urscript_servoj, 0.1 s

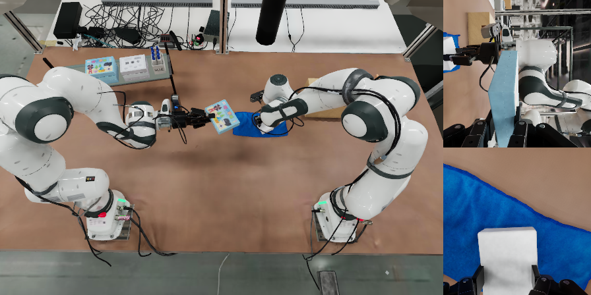R joints 37 22 -3 -130 0 152 10, 438 -223 41, 0 -2 -100, 42 -91 2, 59. L joints 5 7 -41 -150 -126 110 74, 332 51 264, 9 -100 0, 0 0 100, 27. Camera -204 25 1159, 40 -2 -91, 1 -100 2
servoj([0.6507, 0.3784, -0.0445, -2.2679, 0.0022, 2.6480, 0.1741]) # right
rq_move(85) # right
servoj([0.0927, 0.1243, -0.7223, -2.6129, -2.2078, 1.9204, 1.2918]) # left
rq_move(179) # left

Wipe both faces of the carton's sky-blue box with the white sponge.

servoj([0.6385, 0.4060, -0.0304, -2.2255, 0.0230, 2.6434, 0.1394]) # right
rq_move(198) # right
servoj([0.0934, 0.1177, -0.7219, -2.6183, -2.2075, 1.9168, 1.2895]) # left
rq_move(255) # left
